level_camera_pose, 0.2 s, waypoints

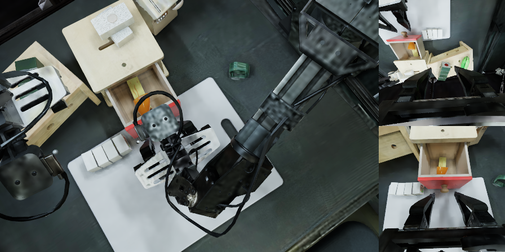R -62 647 128, -35 71 61, 87 0 50, 50. L -240 487 128, -7 99 10, -87 -1 -49, 61. Camera 705, -2 98 22, 100 2 0
R484662282465571561587500550050 L440622282493599510413499451061

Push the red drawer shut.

R483662284465571561587500549050
